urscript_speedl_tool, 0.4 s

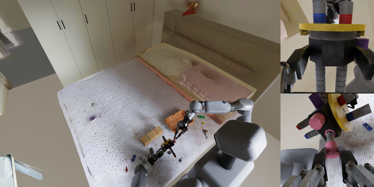R 292 1121 566, -51 65 -56, -67 12 73, 21. L 219 1141 505, 74 -46 50, -11 -81 -58, 64. Camera 1495, 0 73 69, 100 0 0

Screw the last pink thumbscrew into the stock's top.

speedl(in_tool([-0.005, 0.003, 0.000, -0.13, -0.09, 0.10]), a=5) # right
rq_move(251) # right
speedl(in_tool([0.000, 0.000, 0.002, -0.01, 0.00, 0.00]), a=5) # left
rq_move(126) # left
